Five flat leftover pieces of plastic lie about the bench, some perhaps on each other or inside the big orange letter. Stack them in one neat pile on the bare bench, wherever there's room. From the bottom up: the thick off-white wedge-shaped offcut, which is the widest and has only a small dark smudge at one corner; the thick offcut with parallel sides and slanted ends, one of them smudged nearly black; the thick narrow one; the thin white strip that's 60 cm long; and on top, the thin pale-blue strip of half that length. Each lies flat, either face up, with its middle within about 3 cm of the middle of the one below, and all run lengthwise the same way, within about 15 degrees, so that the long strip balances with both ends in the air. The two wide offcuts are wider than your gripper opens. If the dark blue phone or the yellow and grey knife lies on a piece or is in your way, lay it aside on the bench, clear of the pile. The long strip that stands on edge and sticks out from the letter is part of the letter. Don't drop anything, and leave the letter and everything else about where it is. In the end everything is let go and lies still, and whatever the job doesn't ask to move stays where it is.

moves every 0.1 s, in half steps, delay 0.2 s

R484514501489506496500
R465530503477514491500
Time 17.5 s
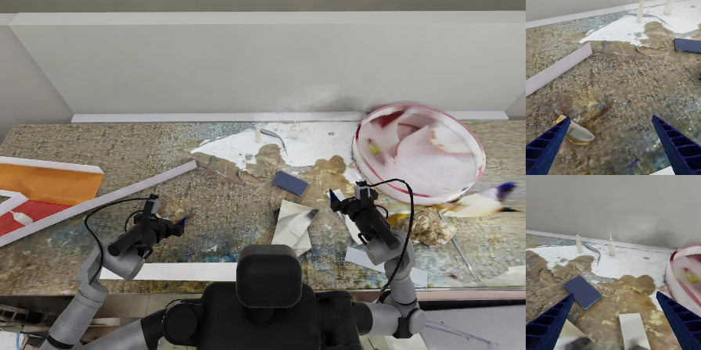C557 R575731389471525592595497531104e615757286 L420737359520559578597500475104e384707245

R449536502472516488500
R447540499470516488500
R448538495468516487500
R451538492468516489500
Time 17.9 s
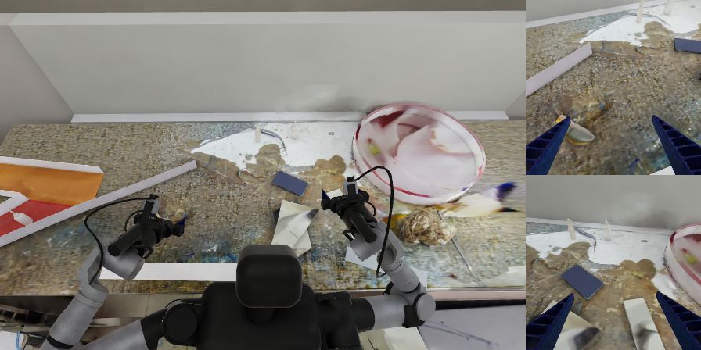C557 R568737390482542589598497521104e618743295 L420737359520559578597500475104e384707245

R453538490469518492500
R451538488469518494500
R446536485468516497500e436460591
R447536481467518499500e433462576
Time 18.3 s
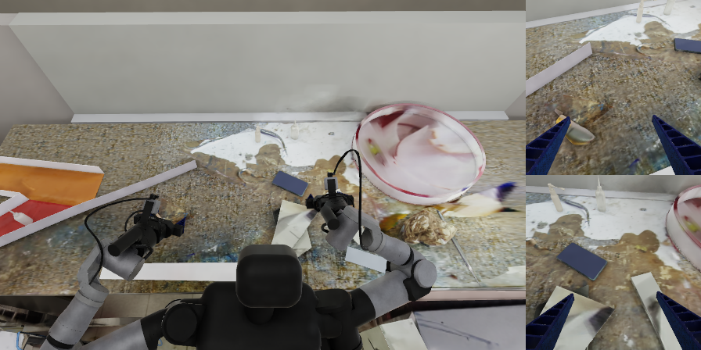C557 R558746387497562578600495508104e614725313 L420737359520559578597500475104e384707245

R454536476467518499500
R451536471467518501500
R452536466469518502500e450454537
R456534464471518502500e454456527
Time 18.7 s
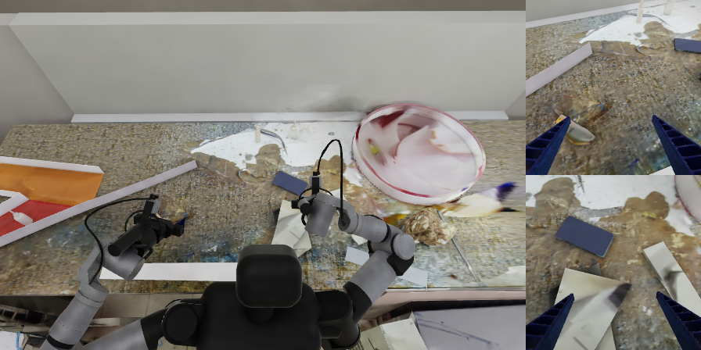C557 R548754382506580560600496496104e600719329 L420737359520559578597500475104e384707245

R457534462471518504500
R457532461470518506500
R458532457472518507500
R460532455474518507500
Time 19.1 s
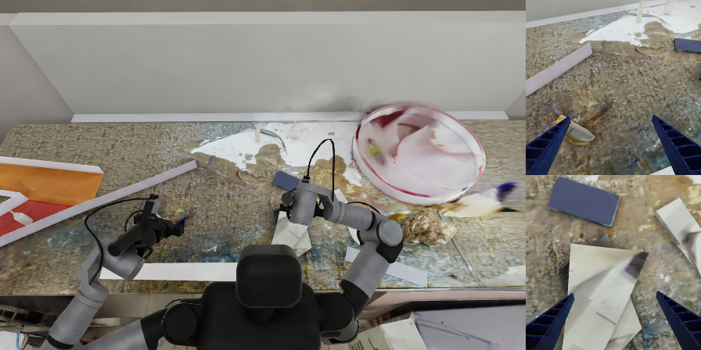C557 R539761374510591540599497484104e591713335 L420737359520559578597500475104e384707245

R461532451474516509500e480488508
R463530452476516509500e487484503
R483516474487510503500
R484514478489508504500
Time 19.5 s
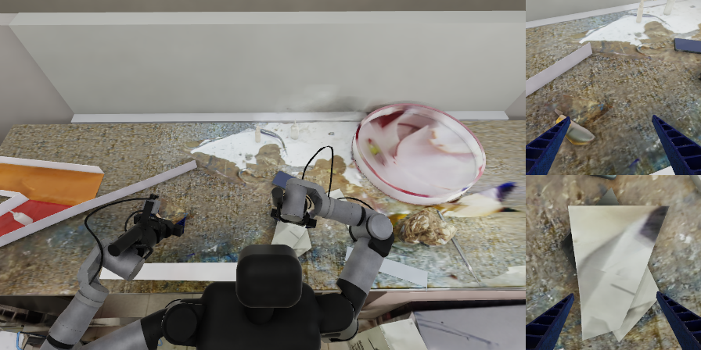C557 R530768364508598520596498472104e585713338 L420737359520559578597500475104e384707245

R479516471486510507500
R479516471489508506500e501478496
R484512480491506504500e502466492
R493508486493506503500
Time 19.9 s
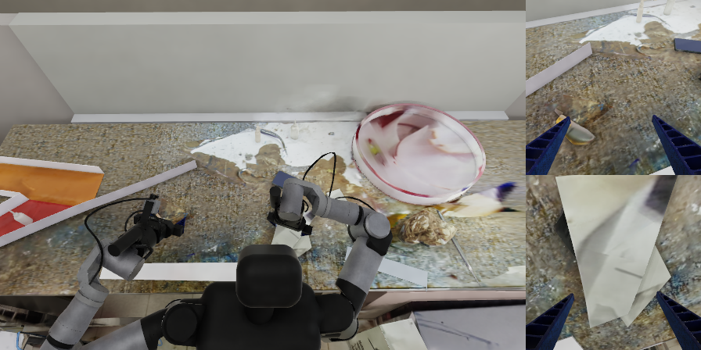C557 R526771358505599511594499466104e584712339 L420737359520559578597500475104e384707245

R491510484493506503500
R494506491
R494506489496502501500e501480494
R493506486495504503500e501476494
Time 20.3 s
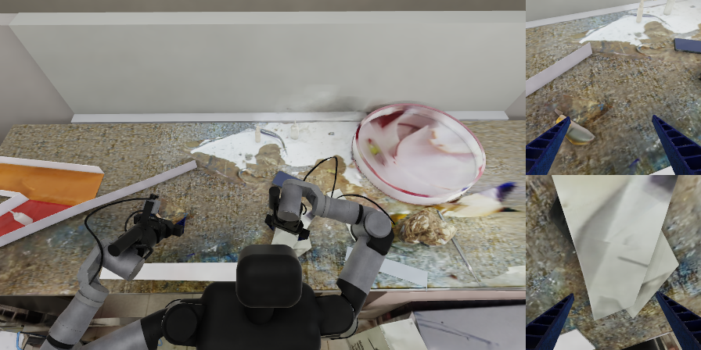C557 R524773355503600506592499462104e584709338 L420737359520559578597500475104e384707245

R496504491498504502500
R494506491496502501500
R492506490495502503500
R492506488495504503500
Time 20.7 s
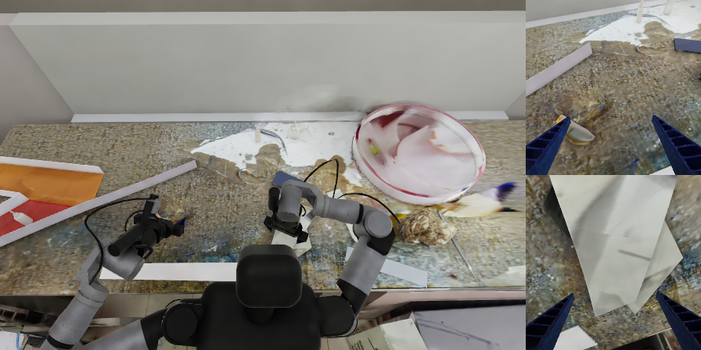C557 R523774353502600503592499460104e584706337 L420737359520559578597500475104e384707245

R494506491e501488496
R497504495e499486496
hold
hold
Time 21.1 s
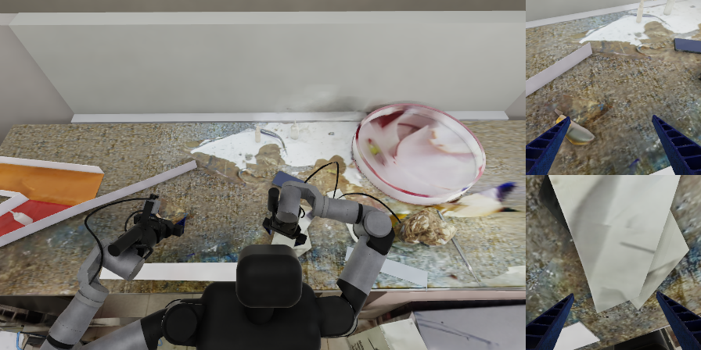C557 R521775351500600500591500458104e584706337 L420737359520559578597500475104e384707245

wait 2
R502514502498502502500
R505528505
R509532506
R507526504
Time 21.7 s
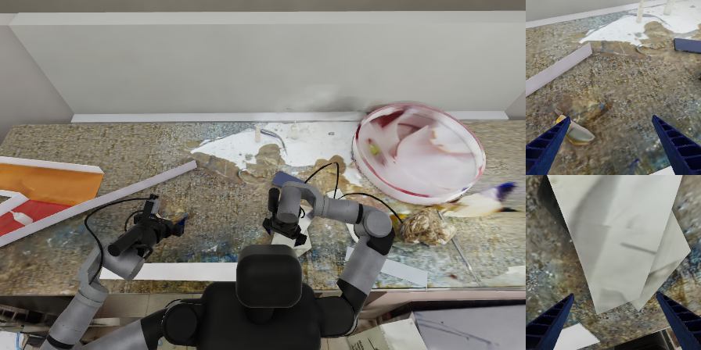C557 R521777351500600500591500458104e584706337 L420737359520559578597500475104e384707245

R505524505
R505524507
R506520511
R505518513
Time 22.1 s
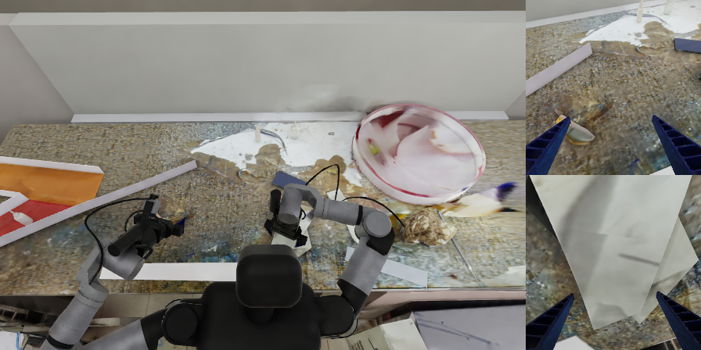C557 R523782352500600500591500458104e585708337 L420737359520559578597500475104e384707245

R507516516
R507516516
R504510511500502500460
R501504504500502500460
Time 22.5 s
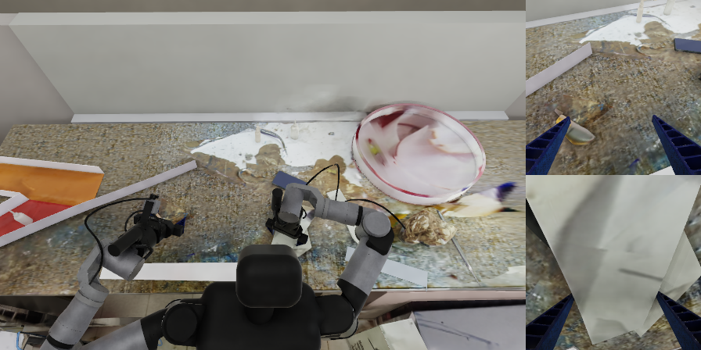C557 R524785355500600500591500458104e586710338 L420737359520559578597500475104e384707245

R500502500500500500460
R500502500500500500460
R500502500500500498460
R502490500
